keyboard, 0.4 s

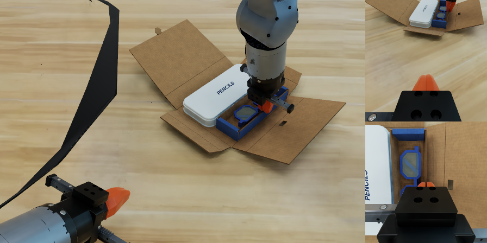R 170 483 499, 19 96 19, 71 0 -70, 2. L -92 415 253, 42 56 71, 86 0 -51, 0. Camera 521, -1 72 69, 100 1 0

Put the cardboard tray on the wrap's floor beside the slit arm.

R> f2 z12
